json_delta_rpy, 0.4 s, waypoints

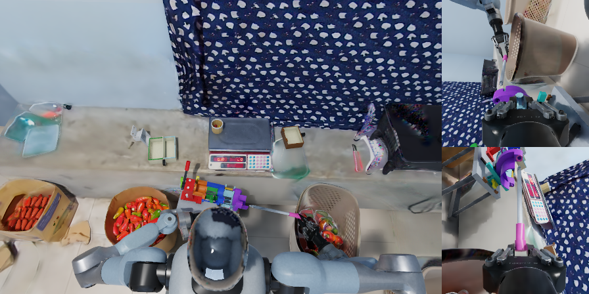R 318 -387 21, 84 47 -29, 41 -20 89, 24. L 319 -24 34, 28 -93 -23, -13 20 -97, 17. Camera -88 -12 1334, 52 2 -85, 4 -100 0

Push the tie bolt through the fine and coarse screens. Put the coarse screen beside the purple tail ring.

{"right": {"position": {"x": 0.0, "y": 0.1, "z": -0.2}, "grip": 0.00}, "left": {"position": {"x": -6.9, "y": -0.6, "z": 2.8}, "rotation": {"roll": -0.1, "pitch": 0.0, "yaw": 0.0}, "grip": 0.00}}
